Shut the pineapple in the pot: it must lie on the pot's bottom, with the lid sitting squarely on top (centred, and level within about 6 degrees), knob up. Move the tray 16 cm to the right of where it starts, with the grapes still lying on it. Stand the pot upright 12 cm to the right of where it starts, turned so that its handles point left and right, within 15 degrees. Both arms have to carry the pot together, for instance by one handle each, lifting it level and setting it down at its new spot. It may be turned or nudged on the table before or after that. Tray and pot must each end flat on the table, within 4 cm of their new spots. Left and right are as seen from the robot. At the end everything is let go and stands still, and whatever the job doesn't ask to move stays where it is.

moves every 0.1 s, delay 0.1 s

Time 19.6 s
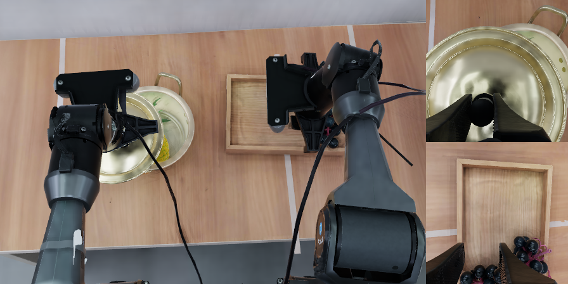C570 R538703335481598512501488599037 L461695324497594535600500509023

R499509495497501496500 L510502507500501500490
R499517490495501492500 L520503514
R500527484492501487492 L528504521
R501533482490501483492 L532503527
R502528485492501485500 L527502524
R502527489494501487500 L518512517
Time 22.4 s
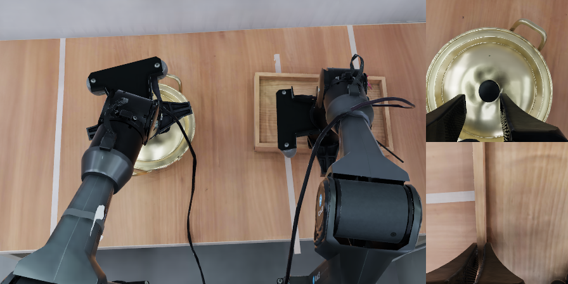C570 R553720326503600495503505600008 L473699329495593535596495528036

R545493508503498498494 L495499484498487498500
R544493508503498498494 L495499485498488498500
R545495508502498498494 L494499483498486497495
R546497508502499498494 L493499481498484497495
R533497507502499498493 L495499484498488498500
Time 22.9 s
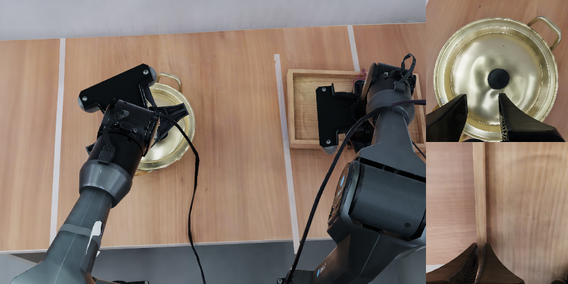C570 R570721327503600495503504600008 L472699325492594534589491544033

R522501506502499498494 L495499484498488498500
R514505505502498498494 L494499482498486497500
R510506506503498498493 L493499480498483497500
R507508504502498498493 L493499478497482497500
R504505502501499498519 L493499478497482497494
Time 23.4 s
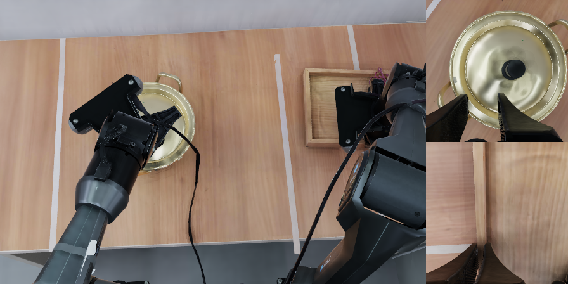C570 R577723329503600497502503600008 L471698319490594532578487561032

R503504501500499499519 L493498478497482496494
R502501500500499499514 L493499478498481496494
R502497499 L493499478498481497500
R502482501501502500500 L494499478497482497500
R502468503503504500500 L493499479497483497500
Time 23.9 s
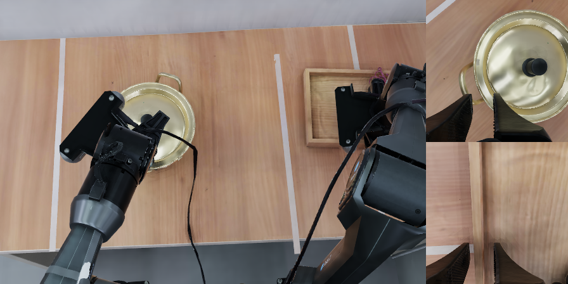C570 R577724330503600498502502600026 L469697312488595529559484579023

R502468503503504500500 L494500484497488498500
R501468506505508501500 L495500487498491499500
R501472507506510502500 L496500489498493499500
R501473507506512502500 L497501489498494499500
R500476507506511502500 L497501490497495499500
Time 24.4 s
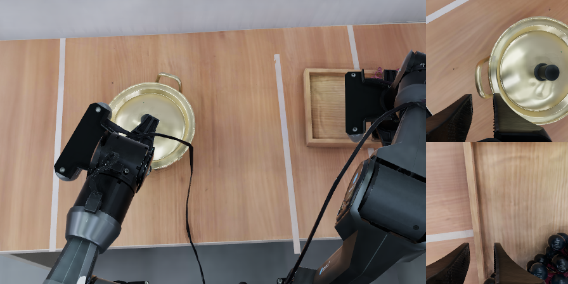C570 R578713332502600503510497599026 L468696308487595527546481587023

R500482504504508501500 L497501491497496500500
R500485503504506501500 L498501492497498500500
R500486503503505500500 L498501494
R501485504503506500500 L499501494
R501485504504506500500 L499501494
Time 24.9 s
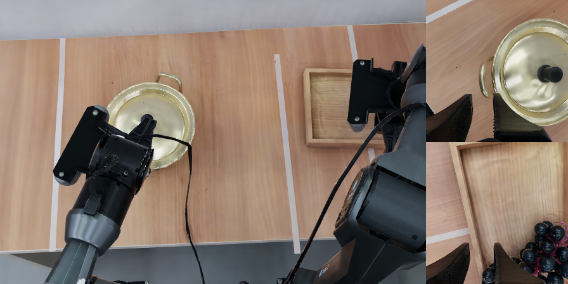C570 R578708334501600507519493598026 L468696307487595526544482588023

R500485504504506501500 L499501494
R500485504504505501500 L499501494
R500487503503504500500 L499501494
R500490502502503500500 L499501495
R501492501 L499501497
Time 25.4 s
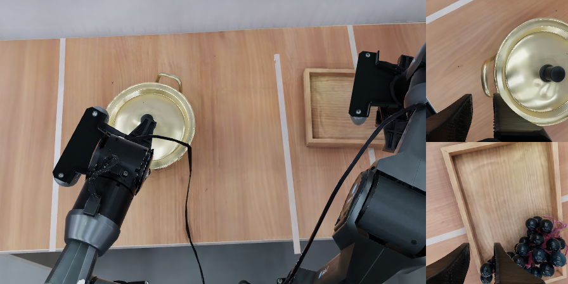C570 R578705335500599510524490597026 L468696307486596525543483589023

R501493501
R501494500
R500494500
R500494500
R500494501
R500495500
R500494500
R500494501
R500495501
R500494500
R500494500
R500494501
R500494501
R500495500
R500494500
R500494501
R500494501
R500494500
R500494500
R500494501
R500495501
R500494500
R500494500
R493493500501504500500 L497507503496498501500
R486492501501507501500 L493515507492496502500
R476491500501511503500 L491522510489495503500
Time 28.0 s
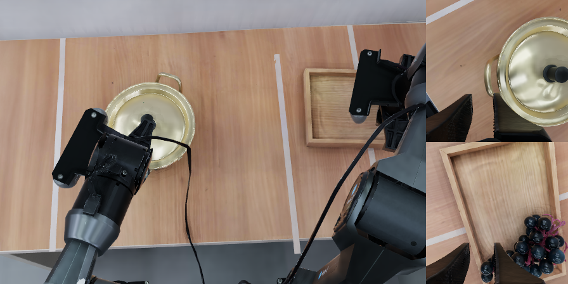C570 R578704335500599511527490596026 L467697306486596523542485590023

R467491499501513504500 L490526513489495503500
R463491498500515505500 L493522511493497502500
R462491498500516505500 L496517511
R462491498500516505500 L499511508
R462491498501516504500 L499507505
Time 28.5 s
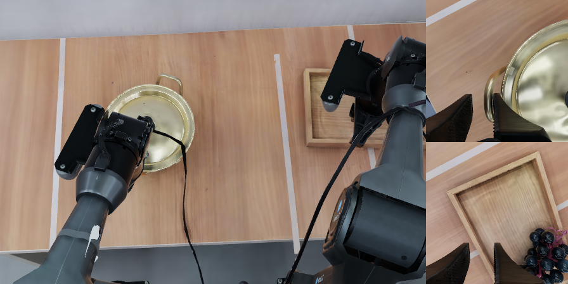C570 R566701335497599512545491589026 L464706308482598508537499593023

R463492497501516504500 L500502506501501501495
R463492497500516505500 L500500506501501501495
R463491498500516505500 L500500506501501501492
R463491498501516505500 L500499506502501500492
R463491498501516505500 L497499508502504500493
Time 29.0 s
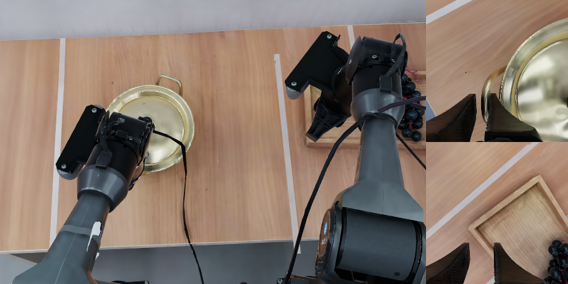C570 R551698335495599513563493577026 L464707308482598508537499593014

R463492498501516505500 L494499509502507501495
R463493498500516505500 L489498512501515501495
R463494497499516505500 L485497515502521500495
R464496497498516504500 L484497518502525500495
R464496497498516504500 L485496520502527499506
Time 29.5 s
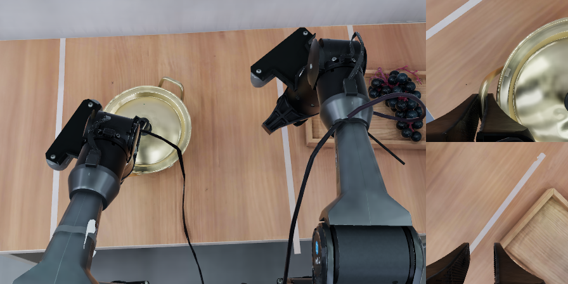C570 R536697334492599513578498562026 L459707310483598510551500586010

R464496498499516504500 L487496522502527499500
R465496500499516504500 L488496525503527499500
R465496501499516504496 L489496527504527499500
R465496502499516504500 L490496528504526499500
R464497502499515504500 L491496530504526499500
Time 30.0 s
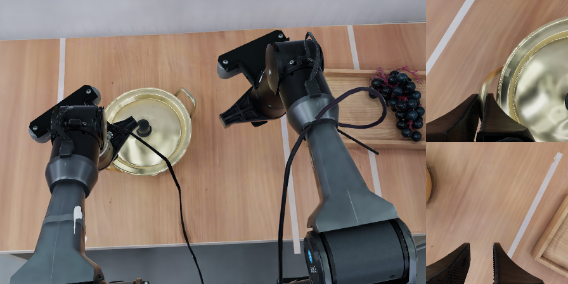C570 R521696332489599512590504544024 L453707315490599513579500561010

R464498502499515504500 L491496531504526500500
R466498502499515504500 L493495531504525500500
R469497502499514504500 L494495528504522500500
R475497503500511503500 L496496524504517500500
R479497503501509502500 L497496522504514499500
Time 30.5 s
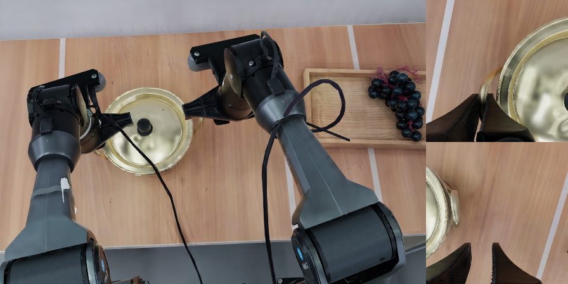C570 R508697332488599511596509525023 L450707323497599515595498531010

R482497503501508502500 L498496520504511499500
R484497503501507502500 L499496518504509500500
R486496504502506502500 L499495516504508500500
R487496504502505502500 L499496515503507500500
R488497505502504501500 L499496515503506500500
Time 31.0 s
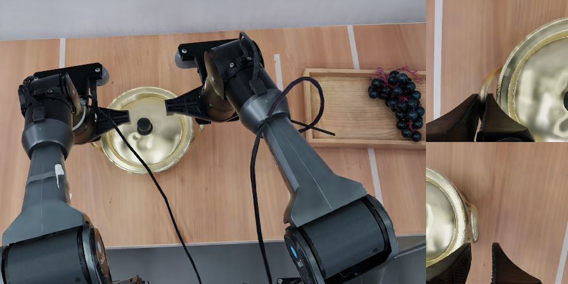C570 R502697331487599511598512515023 L449707327501599516599497516010

R488497505502504501500 L499496514503506499500
R488497504502504501500 L500496513503505499500
R492496504502502501500 L500496511503503499500
R495496504 L500496509
R497497504 L500496508
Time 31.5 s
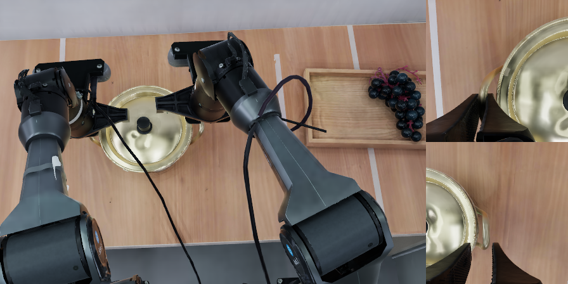C570 R499697331486598511599513510023 L449707330502599516600496507010

R497497504 L500496507
R497497504 L500496507
R497497504 L500496507
R497497504 L500496507
R497497504 L500496507
R498497503 L500496507
R499498502 L500497505
L500498503
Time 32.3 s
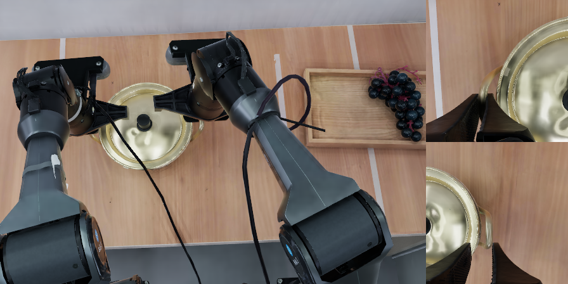C570 R498696332485598512599513511023 L449707331503598517600496508010

L500499502
L500499502
L500499502
L500499502
L500499502
L500499502
L500499502
L500499502
hold
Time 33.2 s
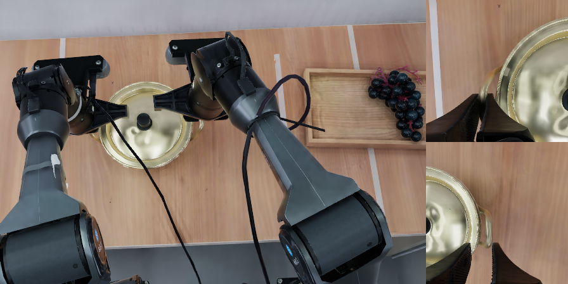C570 R498696332486598513599513511023 L449706331503598518600496508010

hold
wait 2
R501509505500499500500
R502517508500497500500
R502518507500497500500
R502520504499497500500
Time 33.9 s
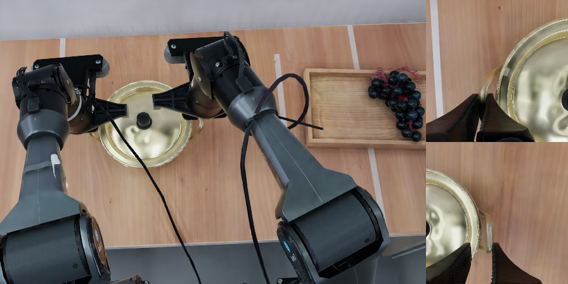C570 R497698334485598514598513512023 L449706332503598518600496508010

R503519503
R502519502498498500500
R502517501
R502514500
R502512499
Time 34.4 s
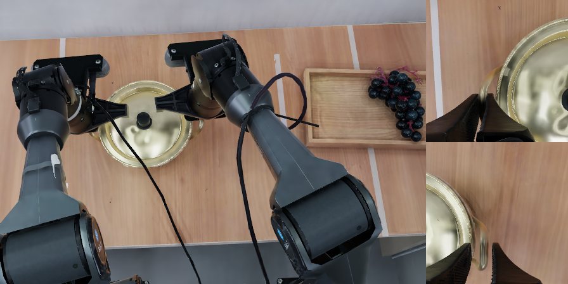C570 R497704336486598514598512516023 L449706332503598518600496508010

R501512499
R501513498
R501510497498500501495
R501507497498500501495
R501504497498500500492
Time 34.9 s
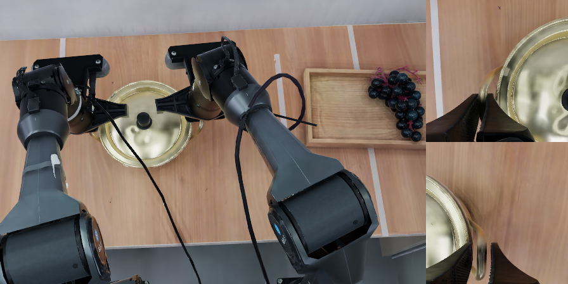C570 R497706337485598514598512516020 L449706332503598518600496508010

R500503497498500500492
R501503497498500500494
R500503497498501500495
R500503497498501500495
R500503497498501500495
